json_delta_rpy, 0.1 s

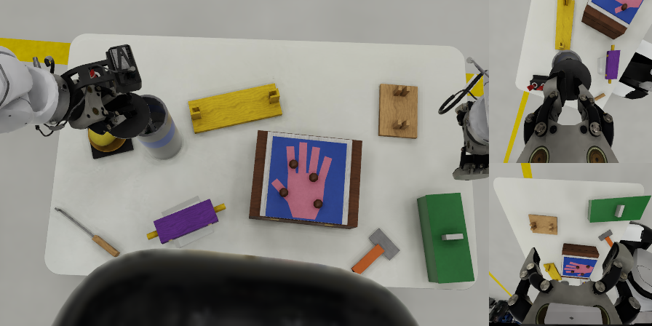R 415 -400 242, 2 -14 -99, -99 -10 0, 123. L 412 228 296, 21 -46 -86, -91 -41 0, 13. Camera 170 -9 1092, 20 2 -98, 8 -100 0

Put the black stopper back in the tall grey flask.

{"left": {"position": {"x": 0.4, "y": -1.9, "z": -1.5}, "grip": 0.00}}
